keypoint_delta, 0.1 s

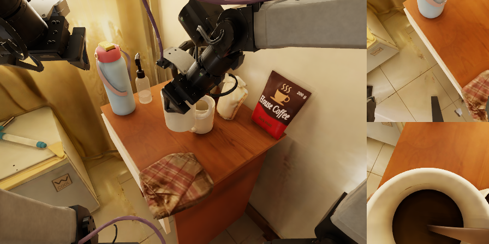R -18 316 410, -47 82 33, 59 1 81, 81. L -244 203 379, 0 89 46, 100 0 0, 89. Camera 510, -2 69 72, 100 3 0

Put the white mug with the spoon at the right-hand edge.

R521473492502484520437480465 L500500500505500500496500500
